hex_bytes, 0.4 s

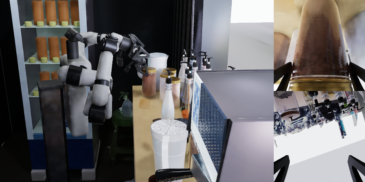R 36 348 1508, 85 38 36, -26 -30 92, 89. L 61 607 2008, 55 83 1, -2 0 100, 87. Camera 767, 0 34 94, 100 0 0

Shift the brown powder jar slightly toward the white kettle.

8008008008008008000228218297C2800800800543
